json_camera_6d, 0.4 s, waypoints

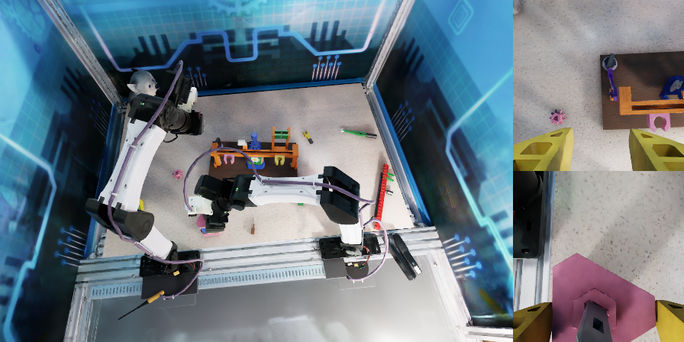R -157 148 902, -51 44 74, -13 -89 45, 63. L -197 -136 834, 6 -3 100, 100 6 -5, 34. Camera 982, -2 -47 -89
{"right": {"position": [-0.157, 0.148, 0.902], "rotation": [-0.851, -0.134, -0.507, -0.126, -0.886, 0.445], "gripper": 0.063}, "left": {"position": [-0.197, -0.136, 0.834], "rotation": [0.061, -0.998, -0.036, 0.997, 0.062, -0.054], "gripper": 0.034}}

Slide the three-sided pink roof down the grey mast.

{"right": {"position": [-0.154, 0.156, 0.916], "rotation": [-0.864, -0.120, -0.489, -0.128, -0.886, 0.445], "gripper": 0.023}, "left": {"position": [-0.198, -0.136, 0.835], "rotation": [0.064, -0.997, -0.039, 0.997, 0.066, -0.049], "gripper": 0.035}}
